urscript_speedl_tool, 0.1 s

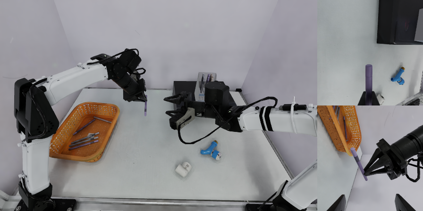R 41 414 469, -91 20 36, -15 -97 17, 59. L -58 451 556, 47 84 27, 87 -49 3, 7. Camera 668, 1 66 75, 100 -1 0

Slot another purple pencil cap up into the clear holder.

speedl(in_tool([0.080, -0.045, 0.153, 0.07, 0.07, -0.04]), a=5) # right
rq_move(94) # right
speedl(in_tool([0.003, 0.000, 0.004, -0.01, 0.00, 0.02]), a=5) # left
rq_move(255) # left
